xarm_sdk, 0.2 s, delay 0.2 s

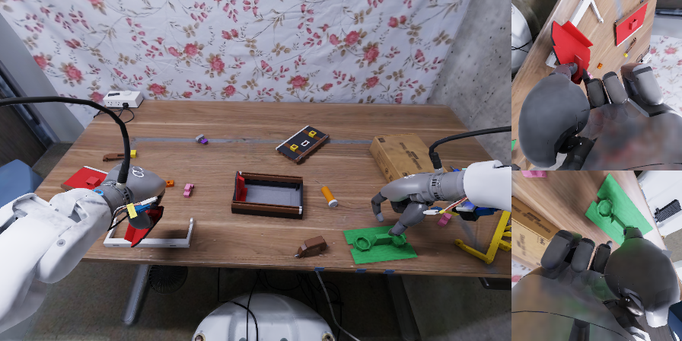R 369 -283 78, -21 -2 -98, -97 -11 22, 34, tips -41 -139 236, -40 -183 237, -13 -139 139, 5 -143 129, 24 -149 124. L 353 256 140, 7 29 -95, 99 9 10, 8, tips -49 159 220, -51 175 221, -25 148 130, -6 153 123, 13 163 111. Camera 39 18 617, 69 2 -73, 1 -100 -1
right.set_servo_cartesian([369.5, -283.5, 78.0, 167.6, 0.4, -83.7])
right.set_gripper_position(305)
right.move_thumb(-41.0, -139.4, 236.0)
right.move_index(-40.4, -182.6, 236.5)
right.move_middle(-12.8, -138.5, 139.2)
right.move_ring(4.9, -143.5, 129.3)
right.move_little(24.0, -148.9, 124.0)
left.set_servo_cartesian([353.4, 256.0, 140.1, 174.0, -16.4, 96.9])
left.set_gripper_position(73)
left.move_thumb(-49.4, 159.1, 219.6)
left.move_index(-50.7, 174.5, 221.1)
left.move_middle(-24.8, 147.6, 130.0)
left.move_ring(-5.9, 152.6, 122.5)
left.move_little(12.6, 163.0, 111.1)

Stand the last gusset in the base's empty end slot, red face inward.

right.set_servo_cartesian([369.4, -283.5, 77.9, 167.5, 0.4, -83.7])
right.set_gripper_position(330)
right.move_thumb(-41.0, -139.5, 236.0)
right.move_index(-40.3, -182.3, 236.5)
left.set_servo_cartesian([364.4, 204.4, 152.6, 173.3, -8.6, 95.6])
left.set_gripper_position(0)
left.move_thumb(-49.5, 158.9, 219.7)
left.move_index(-50.7, 174.6, 221.2)
